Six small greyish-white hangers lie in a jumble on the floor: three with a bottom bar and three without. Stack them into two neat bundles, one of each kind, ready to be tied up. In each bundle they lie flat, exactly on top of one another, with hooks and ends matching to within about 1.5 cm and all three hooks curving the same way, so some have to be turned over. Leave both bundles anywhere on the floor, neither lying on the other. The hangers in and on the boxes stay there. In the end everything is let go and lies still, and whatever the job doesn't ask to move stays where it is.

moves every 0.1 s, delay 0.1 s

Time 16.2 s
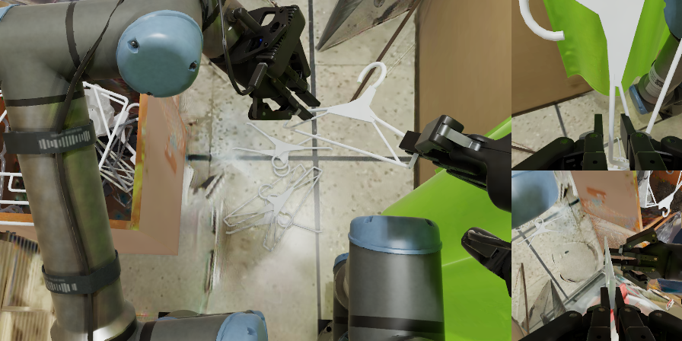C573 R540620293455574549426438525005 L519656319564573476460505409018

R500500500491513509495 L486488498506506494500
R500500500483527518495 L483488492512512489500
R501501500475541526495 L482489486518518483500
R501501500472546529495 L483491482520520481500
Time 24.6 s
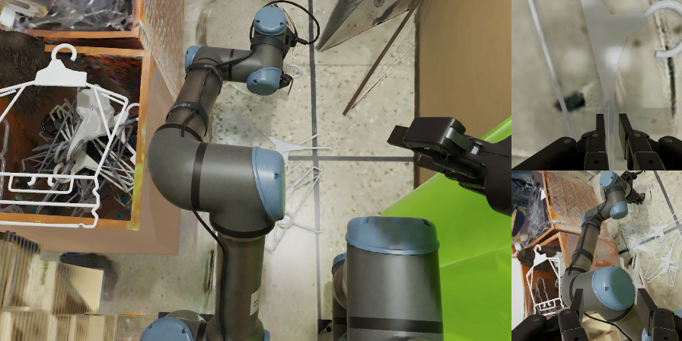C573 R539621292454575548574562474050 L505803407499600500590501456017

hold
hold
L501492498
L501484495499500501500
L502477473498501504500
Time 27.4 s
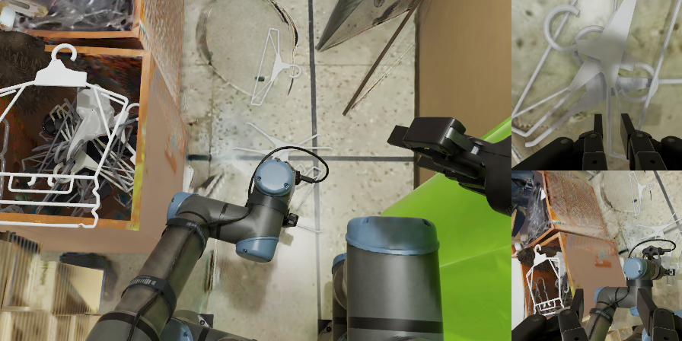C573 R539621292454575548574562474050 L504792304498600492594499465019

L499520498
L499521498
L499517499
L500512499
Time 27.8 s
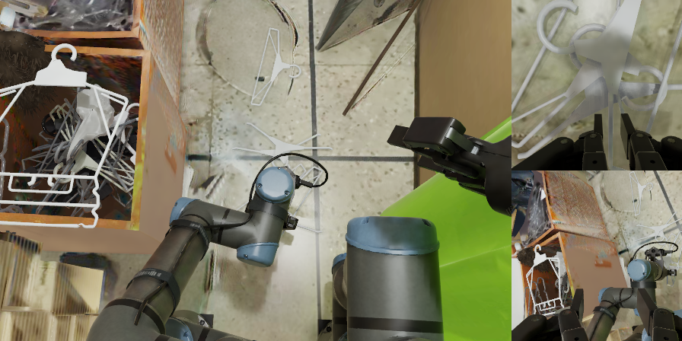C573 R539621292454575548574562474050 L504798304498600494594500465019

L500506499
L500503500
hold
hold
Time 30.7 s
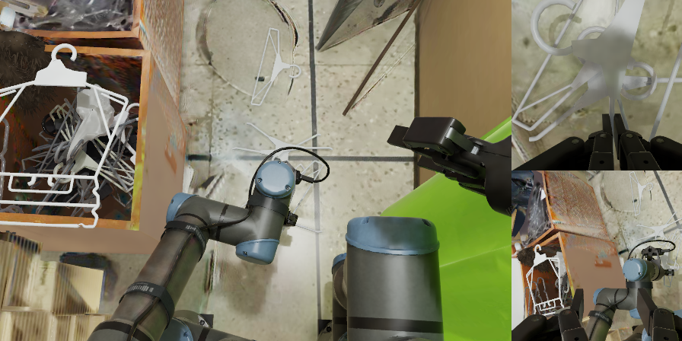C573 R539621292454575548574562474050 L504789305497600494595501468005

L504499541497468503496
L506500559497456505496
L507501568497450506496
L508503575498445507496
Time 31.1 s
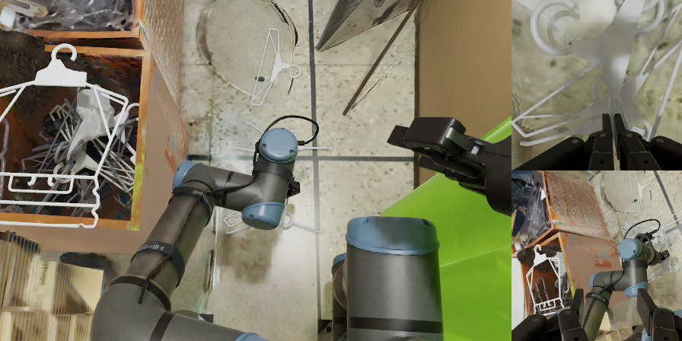C573 R539621292454575548574562474050 L506789322496599489599505511005

L507503576499445508496
L507504575500446508496
L507504575500446508496
L506504575501446508496
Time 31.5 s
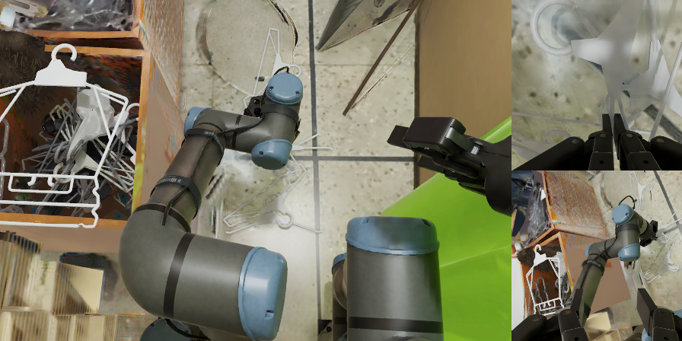C573 R539621292454575548574562474050 L510790350496599486568514572005

L506505576501447508496
L506506576502447507496
L506506576503447507496
L506506575504446507496
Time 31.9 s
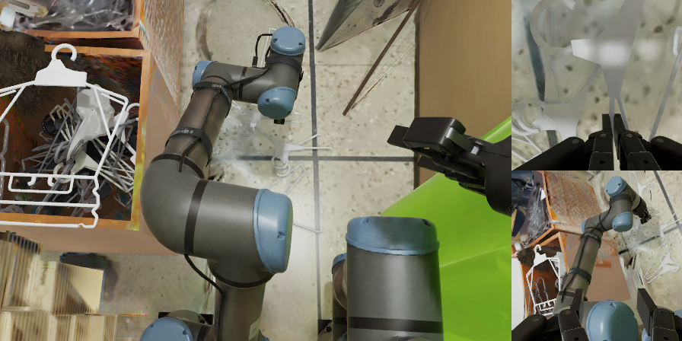C573 R539621292454575548574562474050 L512791379496599485505515599005

L506506576505446507496
L504506576506445506496
L504506576506445504496
L503507575506444501496
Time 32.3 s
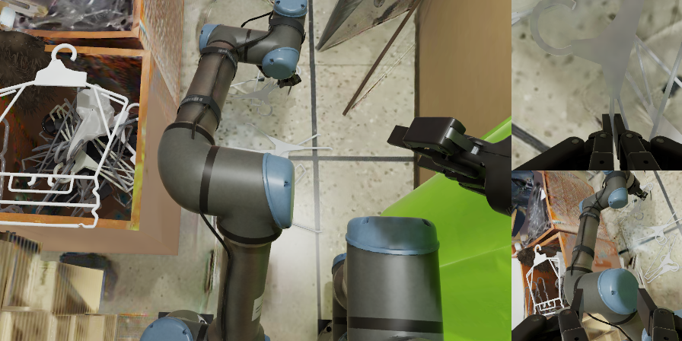C573 R539621292454575548574562474050 L515793407497599490439506579005

L503508575506443499496
L503507565506450497496
L503506556505456496496
L503505536504471496496
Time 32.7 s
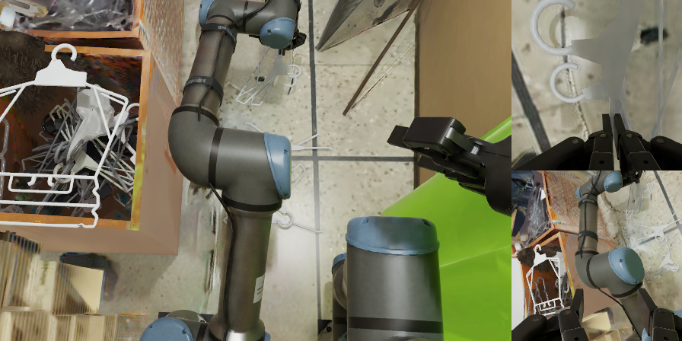C573 R539621292454575548574562474050 L516795434502600499403503523005

L502503525502480497496
L501503509501492498496
L500502503500497499496
L500502498
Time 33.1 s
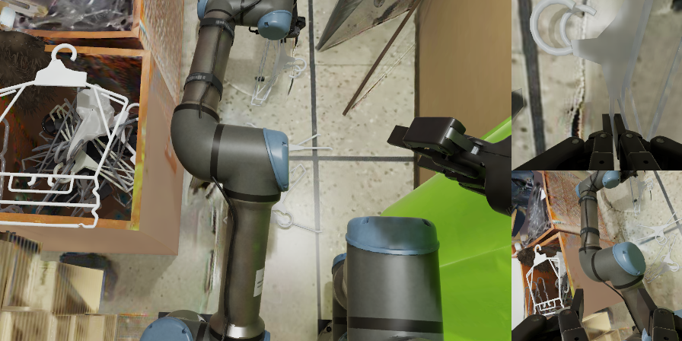C573 R539621292454575548574562474050 L517796443506600502400506500005

L501498500
L501498500
hold
hold
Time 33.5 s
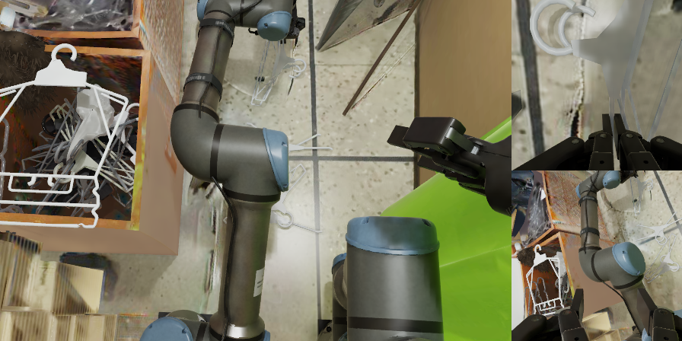C573 R539621292454575548574562474050 L517796443506600502400506500005

hold
L497503500
L493507501500500501496
L490512502
L489513502500500502496
L493516500
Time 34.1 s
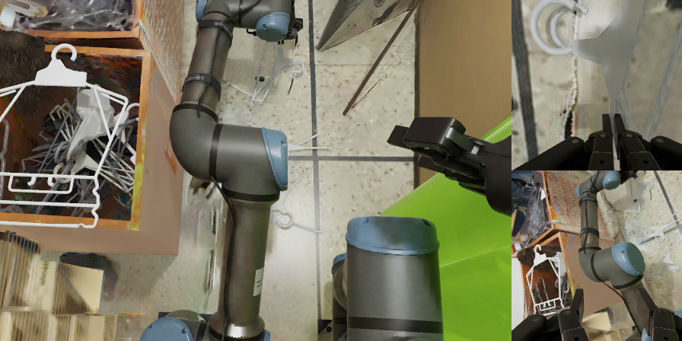C573 R539621292454575548574562474050 L515798443505600503400505500005

L497514500
L499510500
L499506500
L500503500499500500514
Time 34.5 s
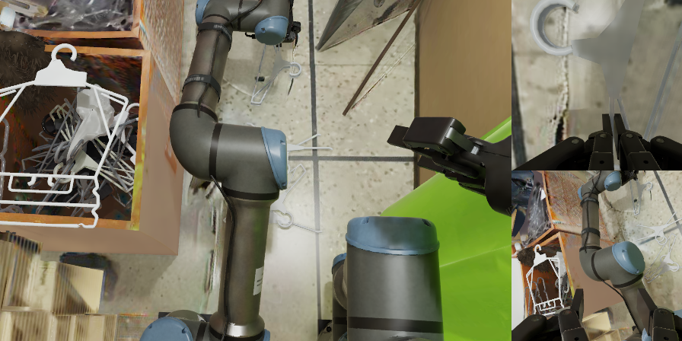C573 R539621292454575548574562474050 L514801443504600503400504500005

L499503500499500500514
L500503500500500500514
hold
hold
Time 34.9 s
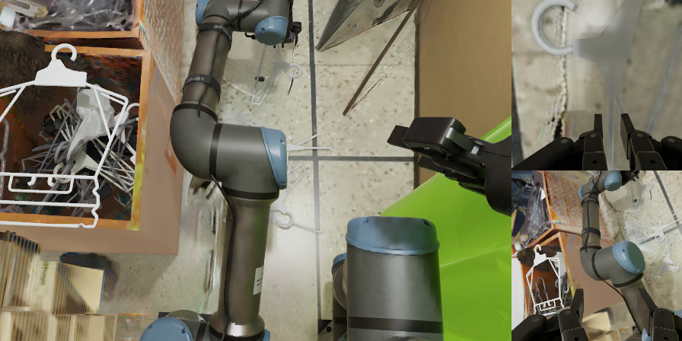C573 R539621292454575548574562474050 L514802443504600502400504500019

L500496501
L500497500
hold
hold
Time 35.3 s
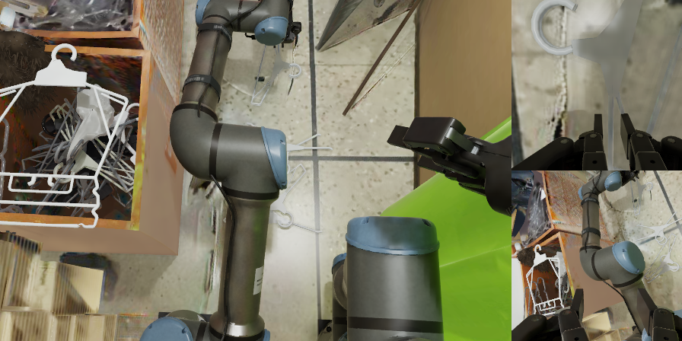C573 R539621292454575548574562474050 L514802443504600502400504500019

hold
hold
L499493498499501501500
L499484496499502501500
L498479475497514506500
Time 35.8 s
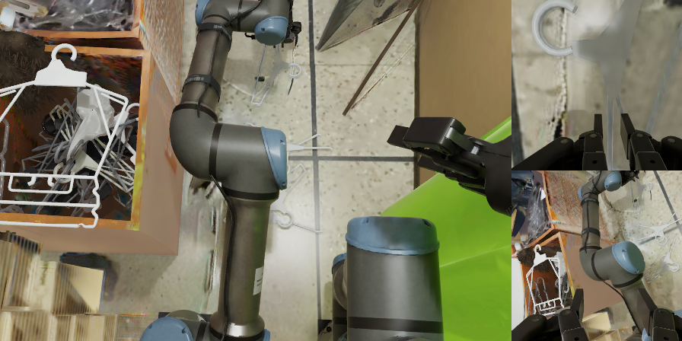C573 R539621292454575548574562474050 L513801443504600502400504501019

L497480455495524510500
L508487434493536508500
L520490429493539503500
L530495425494541497500
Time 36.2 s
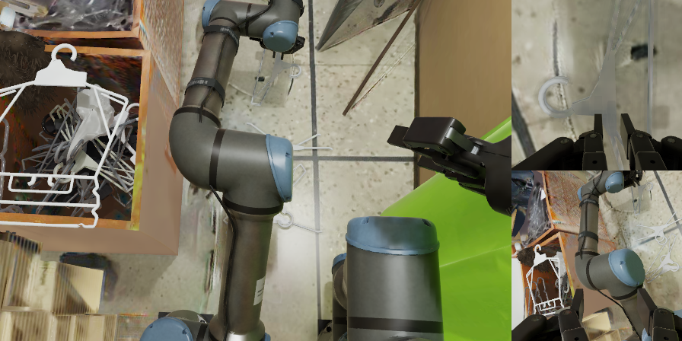C573 R539621292454575548574562474050 L514795425494600496406496533019

L532496425495540495500
L529499424496540493500
L528500423496540494500
L525501423498541494500
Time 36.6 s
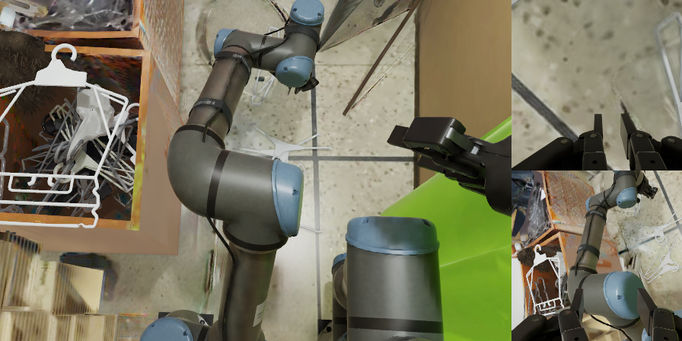C573 R539621292454575548574562474050 L525794397497600491434504575019

L526500424499541495500
L523500429501539495500
L521500436501535495500
L514501455501525496500
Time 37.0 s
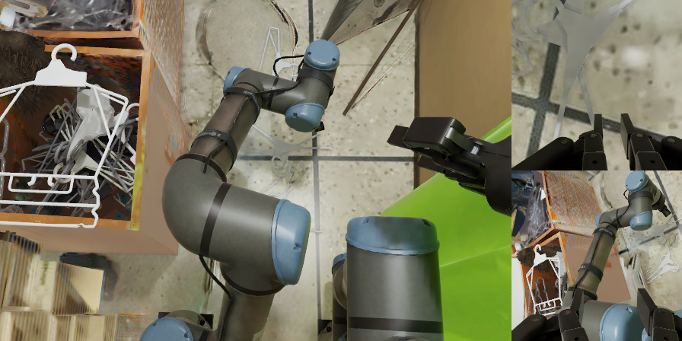C573 R539621292454575548574562474050 L533794370499600491480508598019

L509500470501517497500
L504500487501507499500
L502500494500503500500
hold
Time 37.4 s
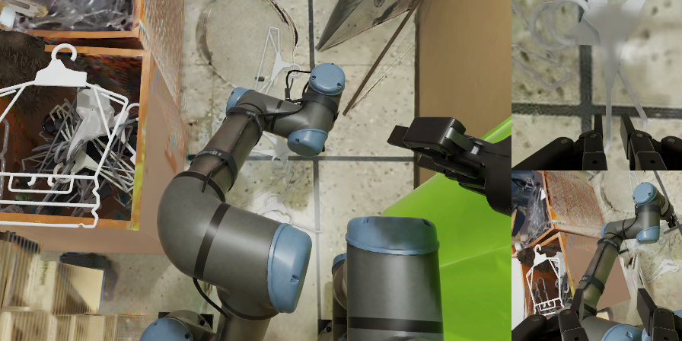C573 R539621292454575548574562474050 L536794359501600493500507600019

hold
hold
hold
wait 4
L499506500
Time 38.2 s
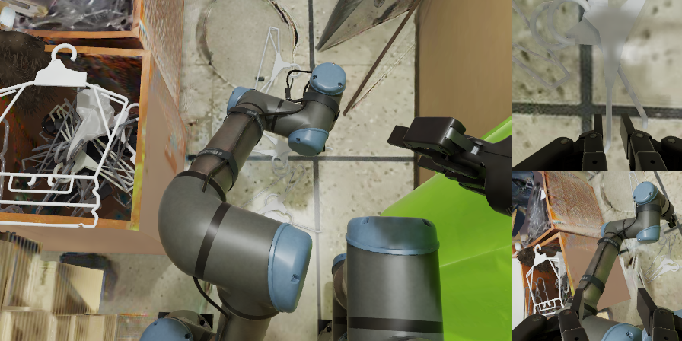C573 R539621292454575548574562474050 L536794359500600492500508600019

L499513499
L499520499
L499522498
L500518499
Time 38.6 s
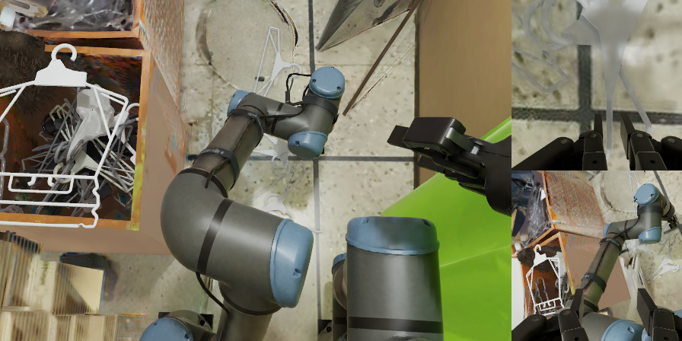C573 R539621292454575548574562474050 L536799359500600492500508600019

L500513499
L500506499
L500503499
hold
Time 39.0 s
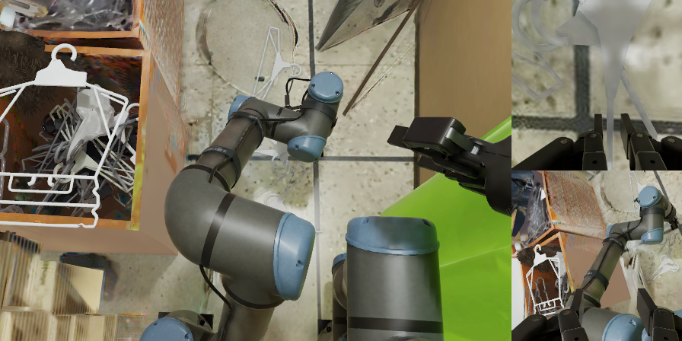C573 R539621292454575548574562474050 L536803359500600492500508600019

hold
L500500500500500500482
L500500500500500500482
L500500500500500500483
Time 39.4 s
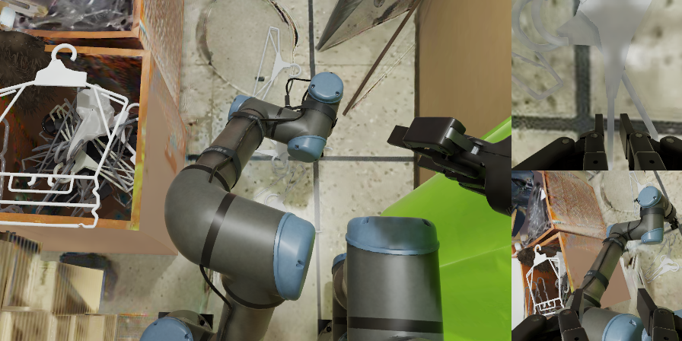C573 R539621292454575548574562474050 L536803359500600492500508600012

L500500500500500500495
L500500500500500500495
L500500500500500500495
L500495500
L500490500
L500478500
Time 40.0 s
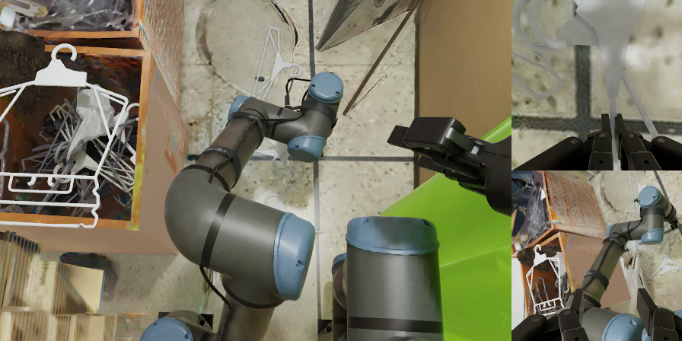C573 R539621292454575548574562474050 L536802359500600492500508600006

L500469500
L500471501
L500479501
L500489501
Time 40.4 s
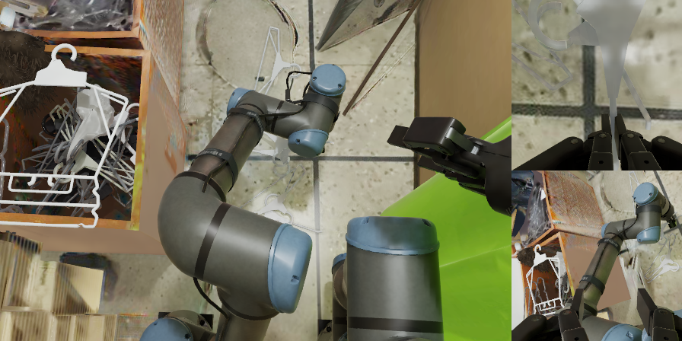C573 R539621292454575548574562474050 L536794358500600492500508600006

L500494500
L500497500
L500498501
L500498501
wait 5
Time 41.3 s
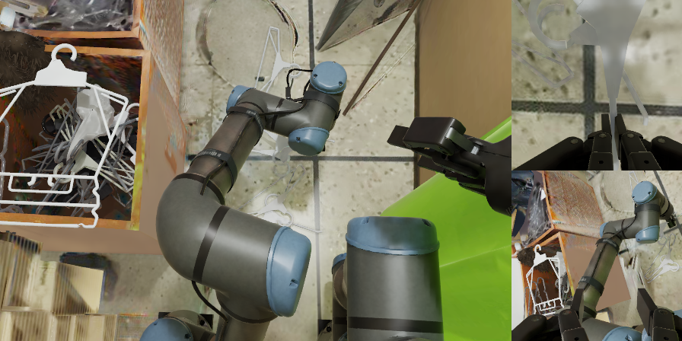C573 R539621292454575548574562474050 L536792359500600492500508600006

hold
R501500500511484489500 L499493498498496499495
R501500500521467478500 L497486497497492499495
R501500500528455470500 L494468493493481498495
R501500500528454471500 L491455490490472497495
R501500501528455471500 L488435486486460497495
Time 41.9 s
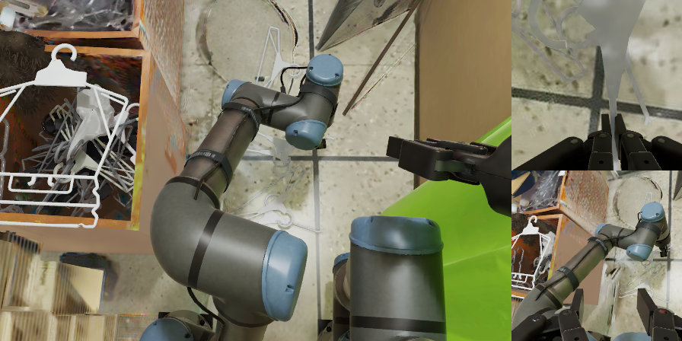C573 R540621292455575548589540521050 L534784357503599486485514598006

R501500501528455471500 L486426483483455497495
R500500501528455470500 L484418481481451499495
R500500501529454470500 L484417479480450500495
R500500501528454471500 L484417479479450501495
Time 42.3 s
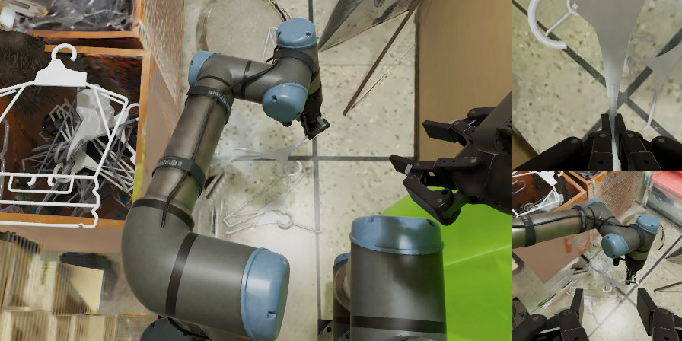C573 R540621292455575549566491575050 L529757351518594471436534569006

R500499501528455471500 L484417479478450501495
R499499501528455471500 L484418480477451502495
R500499501529455471500 L485417479476452502495
R500499501528455471500 L486417479475454502495
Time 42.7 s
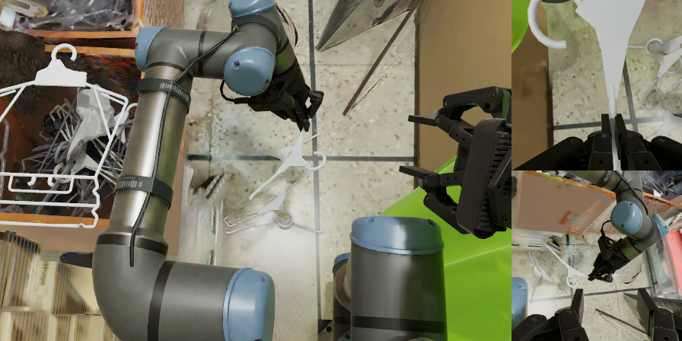C573 R540621292455574549504447584050 L523726343537585463410542506006

R499499501528455470500 L487417478475456502495
R498499501528455470500 L487418478474456503495
R499500500528455471500 L486418478474456502495
R499500500518472482500 L485419479472455501495
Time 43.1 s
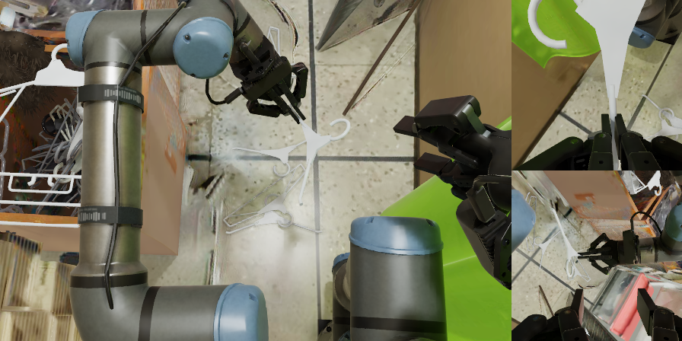C573 R540620293455574549440434545050 L518696335556574464423531444006

R500500500508488492500 L486420479471455499495
L496431478478466499495
L507441476486478499495
L515457478494492500495
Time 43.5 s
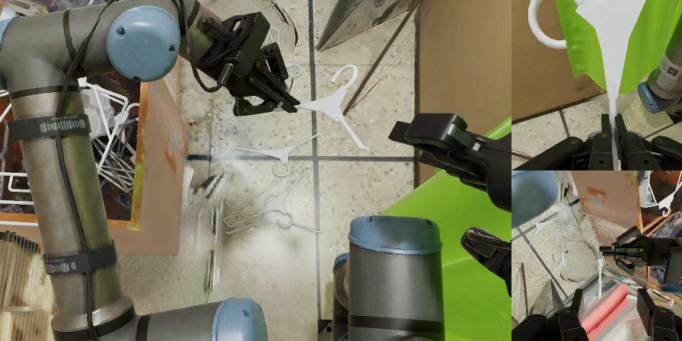C573 R540620293455574549426438525050 L514668327572564474461506408006

L517465480497497499495
L516476485
L513481488
L507490494
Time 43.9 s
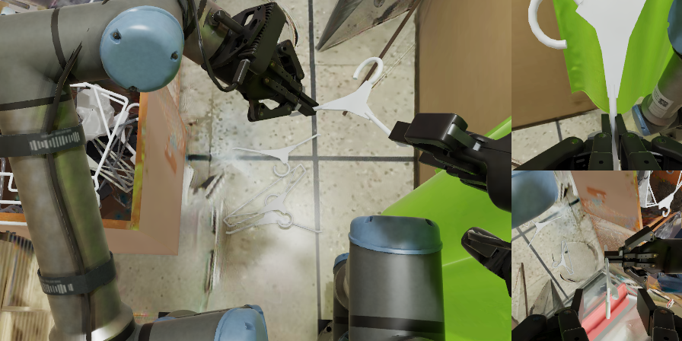C573 R540620293455574549426438525050 L520656319574563475466503406006

L503496497
R500500500500500500460 L501500500
R500500500500500500460
R500500500500500500460
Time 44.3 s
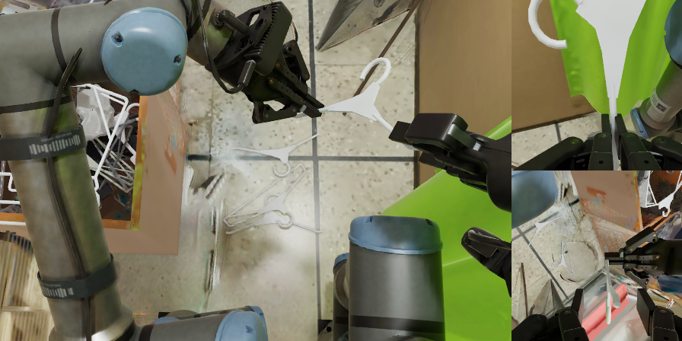C573 R540620293455574549426438525043 L521654318574563475466503406006

R500500500500500500465
R500500500500500500481
R500500500500500500490
R500500500500500500495
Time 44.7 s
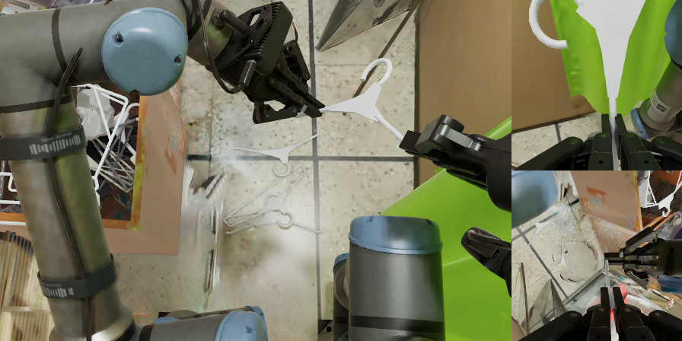C573 R540620293455574549426438525005 L521654318574563475466503406006

R500500500500500500495
R500500500500500500495
hold
L499500501500500501514
L499500501500500501513
L499500501500500500513
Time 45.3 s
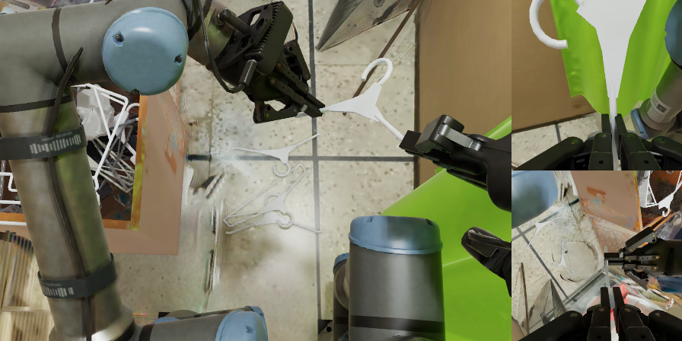C573 R540620293455574550426438525005 L521654318574563475466503406011

hold
L495495501
L490490502
R500500500491513509495 L483489499511509497500
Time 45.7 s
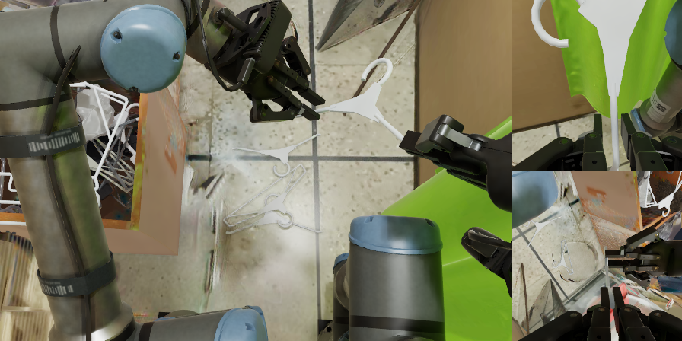C573 R540620293455574550426438525005 L520653319574563475466503406019

R500500500483527518495 L481492494521518493500
R501501500474541526495 L480496489530525490500
R501501500472545529495 L482496486532526489500
R500501499470548531495 L485497489525521492500
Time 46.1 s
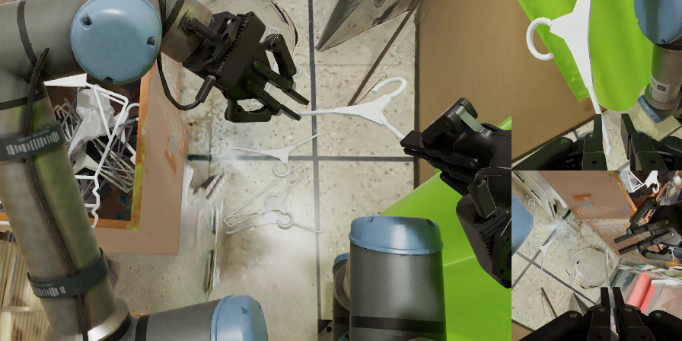C573 R540621293455574549458434561005 L514650317574562475448530420019

R500500500470548531495 L489497493517514494500
R500501499470548531495 L494498497507506498500
R501501499470548531495 L497499499503502499500
R500501499470549531495
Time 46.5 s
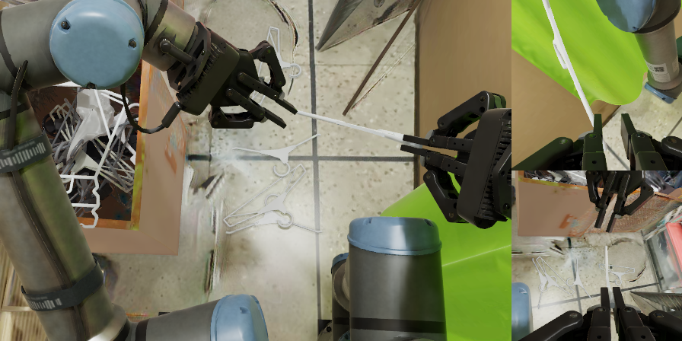C573 R540621292455575549529461587005 L510649314574562475439549438019

R499500499470549531495
R499500499470548531495
R499500499470548531495
R499500499470548532495
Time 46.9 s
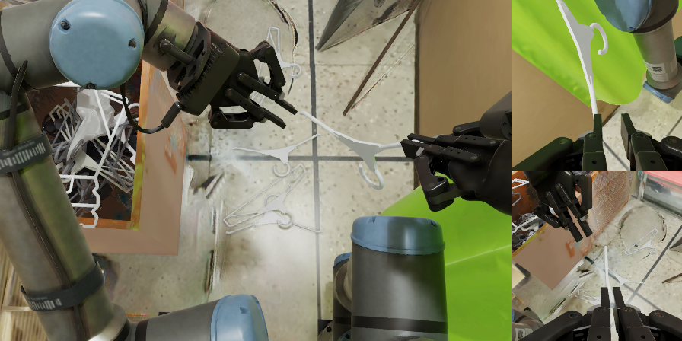C573 R540621292455575548582514555005 L510649314574562475439549438019

R499500500470549531495
R498500500473544528495
R498500500476539525495
R499500500486523515495
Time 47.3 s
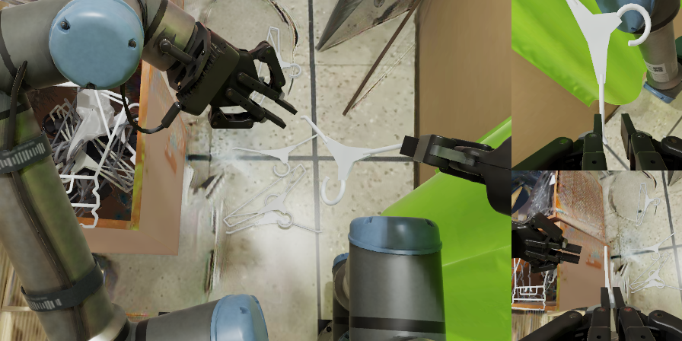C573 R540621292454575548582556490005 L510649314574562475439548438019

R499500500494510506495
hold
hold
hold
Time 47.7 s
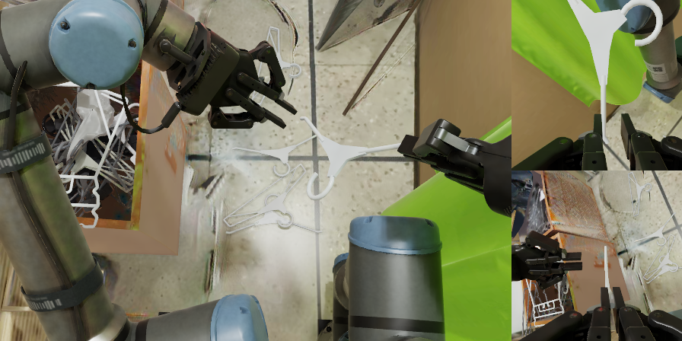C573 R539621292455575549574562474005 L510649314574562475439548438019

hold
L505503499
L510506499499501500500
L519512498498503500500
L524515497497504500500
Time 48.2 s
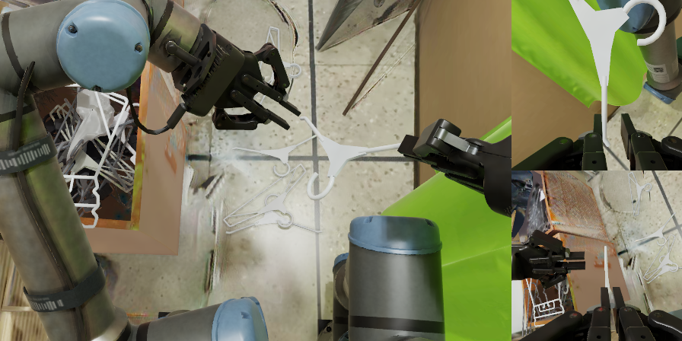C573 R539621292455575549574562474005 L512651314574562474438548438019

L522516497498502500500
L517513496
L511508496
L508506496
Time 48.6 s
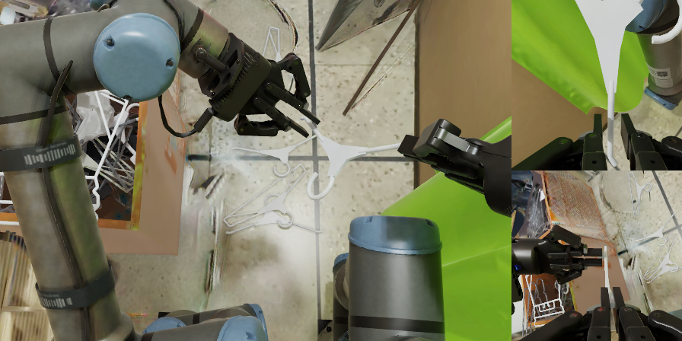C573 R539621292455575549574562474005 L519656313573562471437546438019

L504503498
L502501499
hold
hold
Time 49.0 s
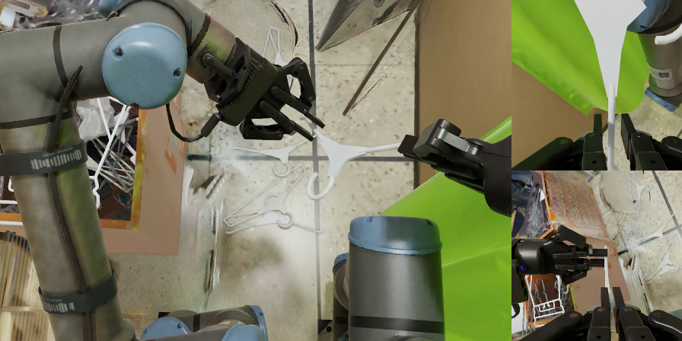C573 R539621292455575549574562474005 L520657312573562471437546438019

L501500500500500500481
L501500499500500500481
L501500500500500500483
L501500500500501500494
